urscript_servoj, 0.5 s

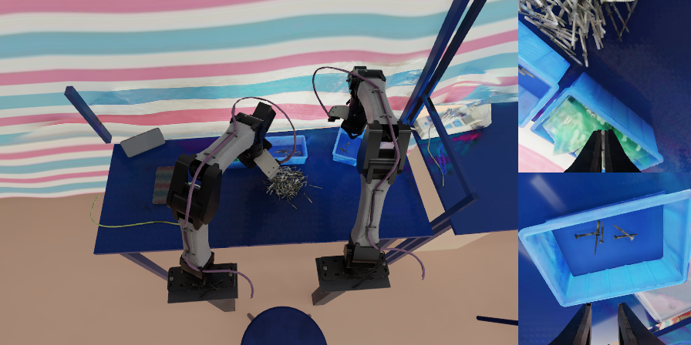R joints -6 127 116 -80 8 -60, 421 -297 116, -4 -13 -99, 81 -58 4, 17. L joints -30 108 85 -57 -5 108, 349 46 110, 20 -2 -98, -66 74 -15, 2. Camera -172 44 973, 48 -1 -88, -6 -100 -2
servoj([-0.1134, 2.2177, 2.0251, -1.3999, 0.1322, -1.0544]) # right
rq_move(206) # right
servoj([-0.5221, 1.8763, 1.4843, -0.9925, -0.0811, 1.8883]) # left
rq_move(250) # left

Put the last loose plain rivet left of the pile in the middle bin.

rq_move(202) # right
servoj([-0.5379, 2.1047, 1.7556, -1.0208, 0.0690, 1.6199]) # left
rq_move(255) # left
